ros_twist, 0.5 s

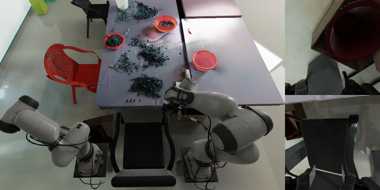R 287 -173 636, -27 32 -91, -1 -94 -33, 56. L 101 571 289, -12 -43 -89, 80 -58 17, 59. Camera -169 -19 1756, 48 3 -88, 4 -100 -1

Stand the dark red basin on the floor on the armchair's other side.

right_twist: {linear: {x: 0.009, y: 0.106, z: 0.090}, angular: {x: -0.15, y: 0.02, z: 0.16}}
right_gripper: {position: 0.051}
left_twist: {linear: {x: -0.030, y: -0.007, z: -0.052}, angular: {x: -0.07, y: -0.04, z: 0.17}}
left_gripper: {position: 0.046}
